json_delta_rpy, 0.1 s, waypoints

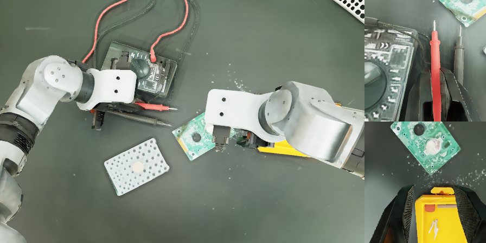R 252 -96 69, 4 27 -96, 99 -16 -1, 40. L 302 71 10, -8 -70 -71, -99 10 1, 7. Camera 148 -11 714, 17 2 -98, 0 -100 -2

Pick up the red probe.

{"right": {"position": {"x": 0.8, "y": 2.6, "z": 0.0}, "rotation": {"roll": 0.1, "pitch": -0.1, "yaw": -0.3}}, "left": {"position": {"x": -1.3, "y": -0.1, "z": 23.7}, "rotation": {"roll": -0.6, "pitch": -0.7, "yaw": -0.3}, "grip": 0.00}}
